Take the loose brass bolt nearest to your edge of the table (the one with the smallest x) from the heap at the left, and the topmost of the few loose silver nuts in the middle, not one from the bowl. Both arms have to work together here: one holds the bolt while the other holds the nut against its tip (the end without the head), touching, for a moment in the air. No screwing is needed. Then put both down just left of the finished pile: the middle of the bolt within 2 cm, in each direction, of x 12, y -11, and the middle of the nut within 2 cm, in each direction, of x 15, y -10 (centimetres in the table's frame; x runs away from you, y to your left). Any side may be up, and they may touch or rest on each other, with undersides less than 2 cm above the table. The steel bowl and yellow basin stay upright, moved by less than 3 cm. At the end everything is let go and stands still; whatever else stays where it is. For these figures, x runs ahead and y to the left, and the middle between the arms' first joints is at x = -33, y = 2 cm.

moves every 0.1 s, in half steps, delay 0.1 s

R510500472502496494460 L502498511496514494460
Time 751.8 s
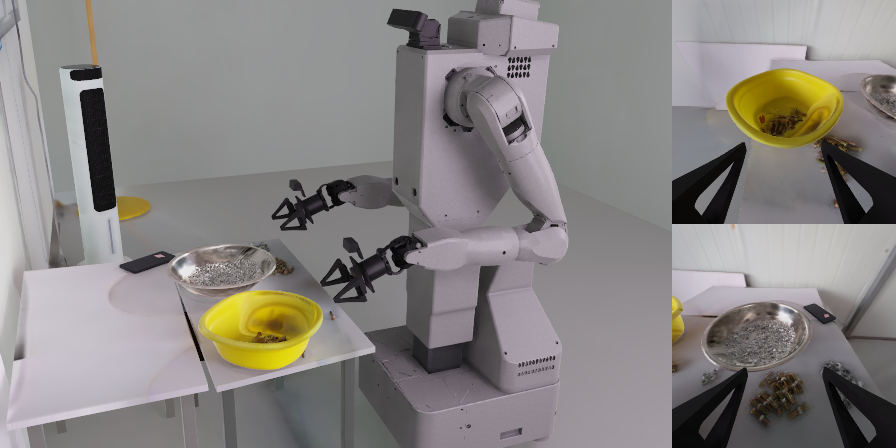C520 R453686747412534467464498593089e604678798 L493690631412537468466499594089e641678690

R518498445505492491460 L506498525492528487460
R525496426506490489460 L509500527488536481460
R519490430505490493477 L510496520485534482477
R515494435505492491493 L508502524486534480493
R515498435505492491500 L509504529488534481500
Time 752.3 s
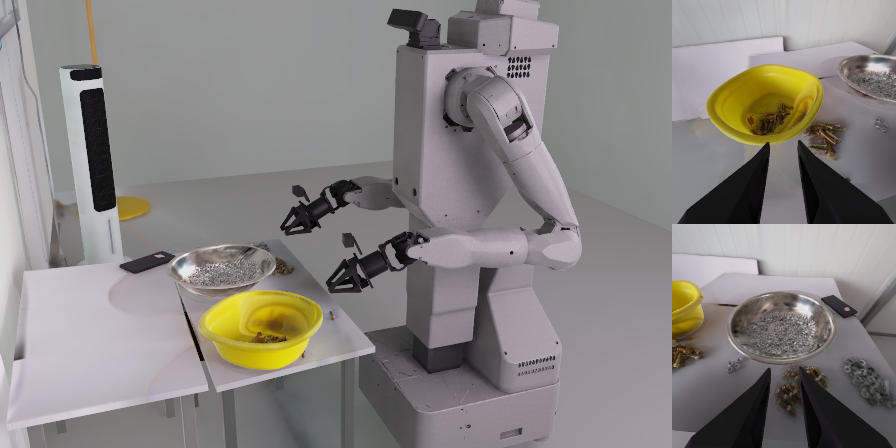C520 R459689733418544462457498590032e603678796 L494689637411544487489507599032e645677674

R516500431505492491500 L506504530487536483500
R516502431503492491500 L506502525485534482500
R513512435506492489500e471514481 L504508525485534482500
R511520434506492489500e468514482 L505508523487536483500
R506532441505490491500 L503514520487536483500
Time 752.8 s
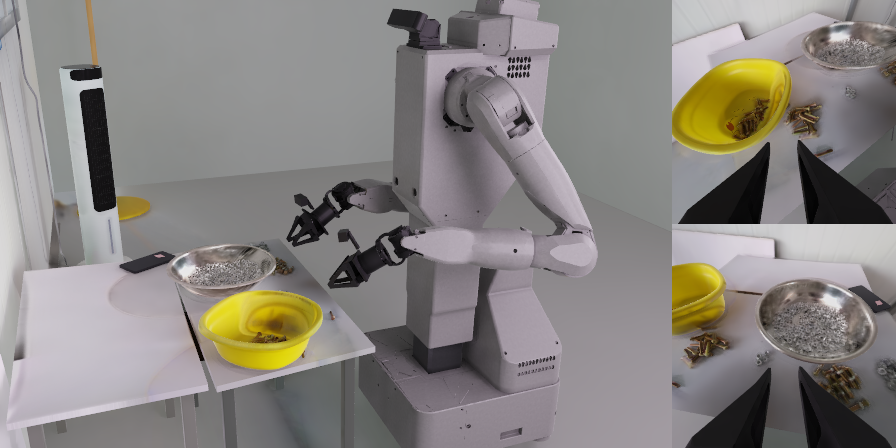C520 R466692716427554459450498587032e599681792 L494690645418556509521514597032e646672651

R500544453505490491500 L503516516485534482500
R495556460506490489500 L502522513485532482500
R489560464506492489500 L502522513485534482500
R478558467506492489500 L499524508485534482500
R474558467506490489500 L499524504485532484500
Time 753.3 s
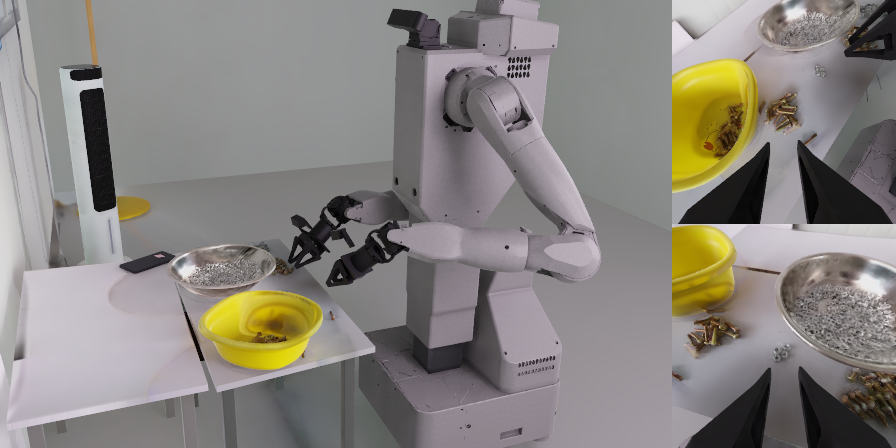C520 R467705705436563456443499582032e592683789 L495694653432568528552517584032e639666628

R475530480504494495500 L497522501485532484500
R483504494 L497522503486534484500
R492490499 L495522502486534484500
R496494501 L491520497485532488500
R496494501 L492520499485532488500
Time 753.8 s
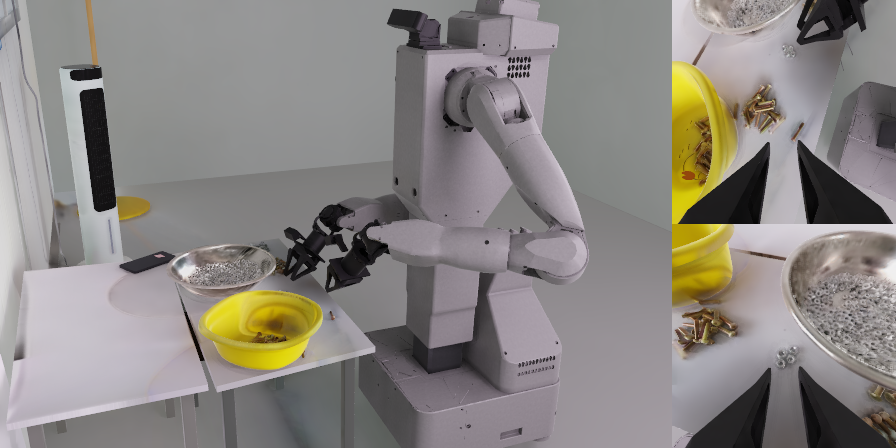C520 R464712702440566455440500580032e586685787 L495700657453580539576514563032e626659611

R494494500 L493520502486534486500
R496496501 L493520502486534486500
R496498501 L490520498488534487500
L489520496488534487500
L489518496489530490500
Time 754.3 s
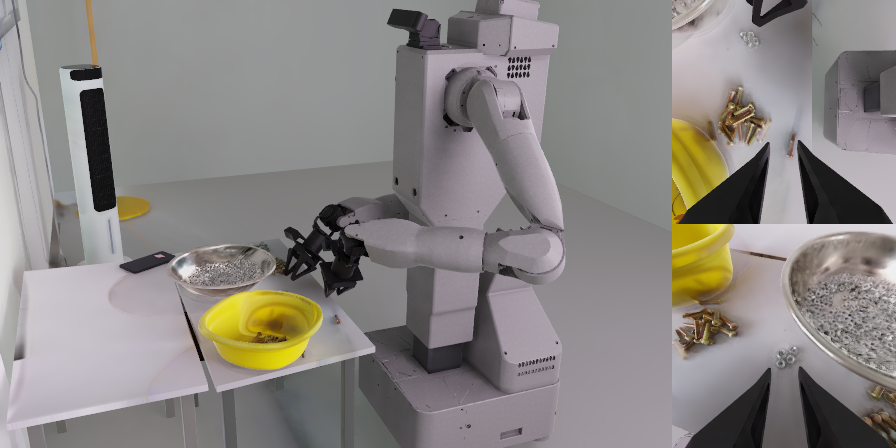C520 R464711702440566455440500580032e586685787 L496706660477588542593507536032e611656603

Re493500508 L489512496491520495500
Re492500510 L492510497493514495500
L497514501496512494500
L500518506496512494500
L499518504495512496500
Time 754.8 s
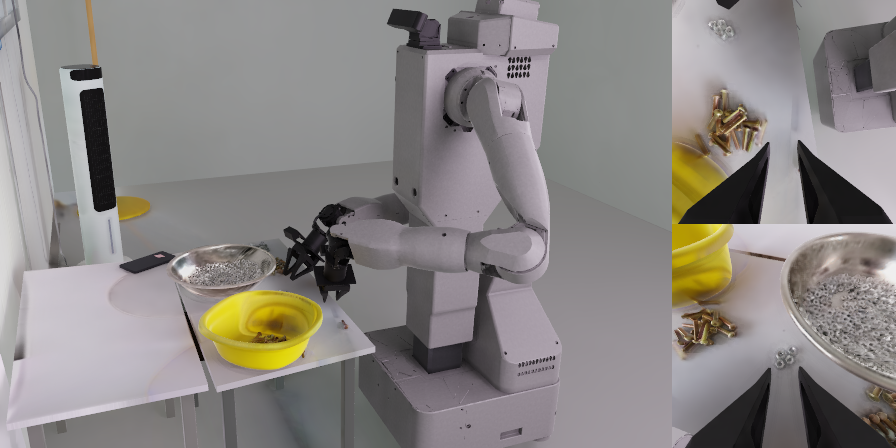C520 R464711702440566455440500580032e585685788 L495709660490592539598502520032e602655601

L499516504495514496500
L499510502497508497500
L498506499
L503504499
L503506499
